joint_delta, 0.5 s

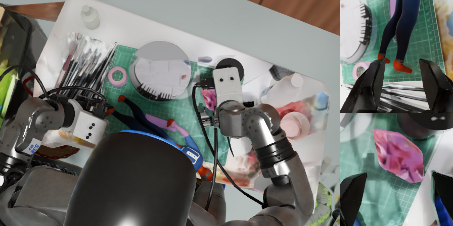R joints -41 -29 33 -3 92 69 -55, 254 -76 46, 29 14 -95, 42 -91 -1, 73. L joints 18 39 12 -26 23 -14 -66, 160 152 64, 28 -54 -79, -92 7 -38, 38. Camera 66 -20 942, 16 5 -99, 31 -95 0

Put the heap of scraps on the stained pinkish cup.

R491500500500500502500499 L499500501492498501499499
